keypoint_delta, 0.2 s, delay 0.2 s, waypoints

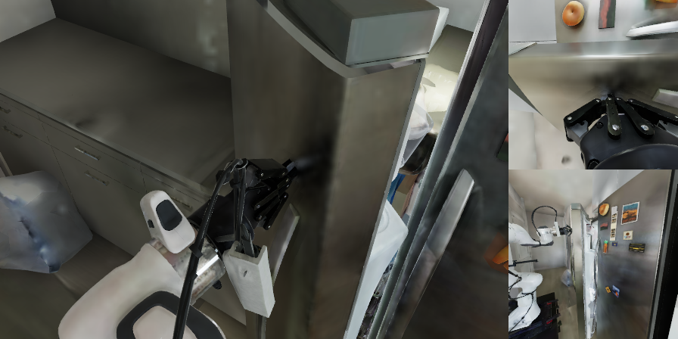R 57 392 431, 71 -15 69, 10 99 12, 0. Camera 905, 0 68 73, 100 0 0

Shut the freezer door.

R595509525497507505497507503
